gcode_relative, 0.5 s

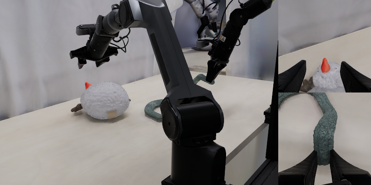R 243 -243 127, 36 5 -93, 18 -98 1, 19. L 583 19 176, 73 -29 -62, -38 -93 -1, 57. Camera -272 784 370, 61 -75 -26, -77 -63 0

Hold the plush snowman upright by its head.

T1 G91 G1 X2.7 Y0.1 Z3.8 A0.2 B-1.5 C1.0 S0.0
T2 G91 G1 X15.8 Y-5.9 Z-41.2 A1.5 B3.8 C1.8 S47.8
